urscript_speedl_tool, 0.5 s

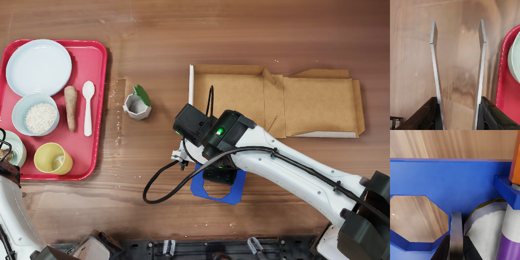R 55 779 148, 3 100 -1, 24 0 97, 8. L -439 773 76, -47 87 -10, -12 5 99, 34. Camera 905, -1 96 29, 100 1 0

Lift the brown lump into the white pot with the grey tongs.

speedl(in_tool([-0.019, 0.175, 0.000, 0.00, 0.00, -0.13]), a=5) # right
rq_move(255) # right
speedl(in_tool([0.069, 0.147, -0.030, 0.01, -0.93, -0.09]), a=5) # left
rq_move(166) # left
